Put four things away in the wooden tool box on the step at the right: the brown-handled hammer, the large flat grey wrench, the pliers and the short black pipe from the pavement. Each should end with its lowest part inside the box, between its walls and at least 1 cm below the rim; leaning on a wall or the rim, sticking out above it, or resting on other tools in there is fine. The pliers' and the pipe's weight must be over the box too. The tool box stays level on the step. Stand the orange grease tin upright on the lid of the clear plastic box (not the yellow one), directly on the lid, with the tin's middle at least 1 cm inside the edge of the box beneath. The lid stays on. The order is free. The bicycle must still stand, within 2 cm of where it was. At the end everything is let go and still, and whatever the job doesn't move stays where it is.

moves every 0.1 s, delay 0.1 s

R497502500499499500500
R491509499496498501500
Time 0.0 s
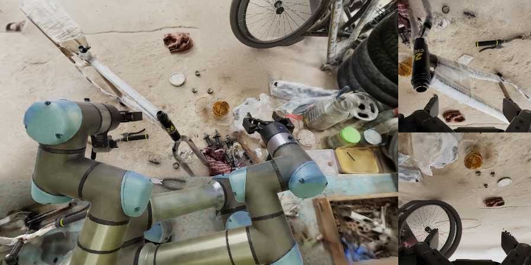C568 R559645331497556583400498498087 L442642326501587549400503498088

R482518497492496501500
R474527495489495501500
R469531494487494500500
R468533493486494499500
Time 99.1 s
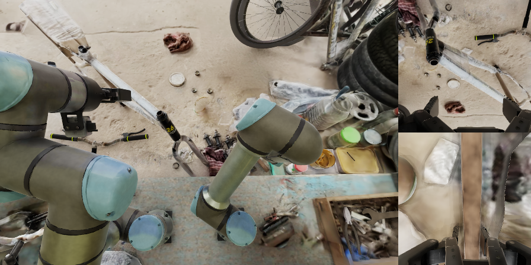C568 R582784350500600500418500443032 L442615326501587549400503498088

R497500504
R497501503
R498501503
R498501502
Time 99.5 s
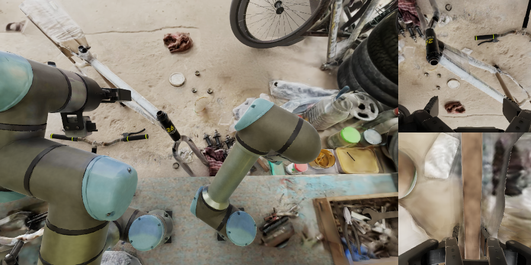C568 R581784352500600500418500443032 L442615326501587549400503498088

R498500502
R498500502
R498500502
R498501502
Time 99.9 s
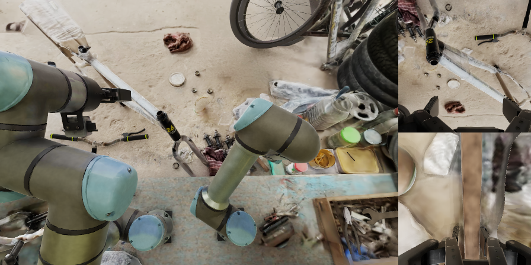C568 R580784353500600500418500443032 L442615326501587549400503498088

R498501502
R498501502
R499500502
R499500501
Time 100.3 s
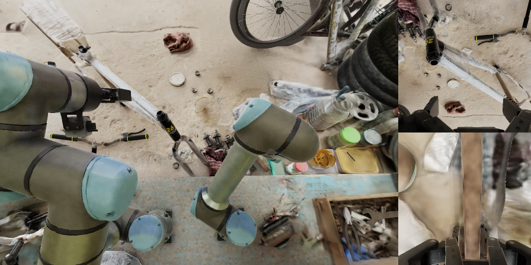C568 R579784354500600500418500443032 L442615326501587549400503498088

R499501501
R498501502
R498501502
hold
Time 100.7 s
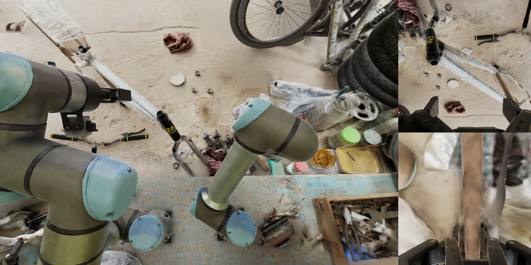C568 R579784354500600500418500443032 L442615326501587549400503498088

hold
hold
hold
R500500500500500500468
R500500500500500500468
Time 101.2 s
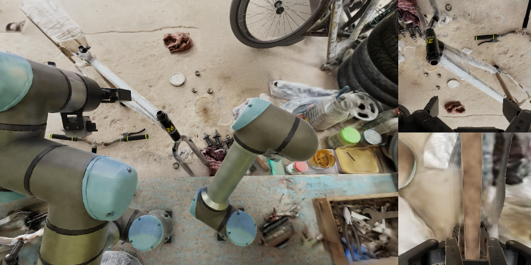C568 R579784354500600500418500443031 L442615326501587549400503498088

R500500500500500500469
R500500500500500500477
R500500500500500500477
R500500500500500500477
